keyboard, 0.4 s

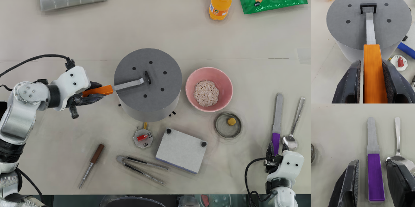R 329 880 146, 17 37 91, 98 1 -19, 30. L -130 721 248, 74 60 29, 36 1 -93, 20. Camera 923, 0 96 29, 100 0 0

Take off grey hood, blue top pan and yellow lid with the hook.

R> a1 x1 L> x20
